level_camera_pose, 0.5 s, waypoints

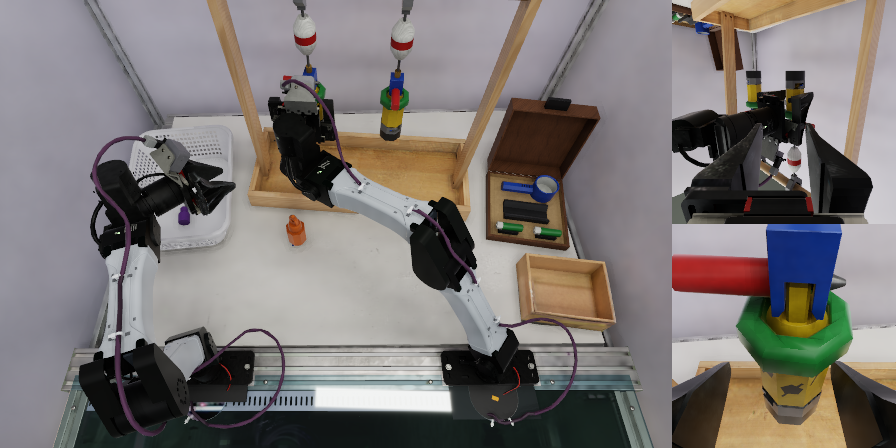R -75 662 668, 9 1 100, 100 -1 -9, 77. L -239 661 488, 76 9 64, -65 -1 76, 45. Camera 948, -2 87 50, 100 2 0
R481665417509501600600499491077 L440665372576509564435499576045

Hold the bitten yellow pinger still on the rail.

R483664418509501600600501491078 L440665372576509564436499577045
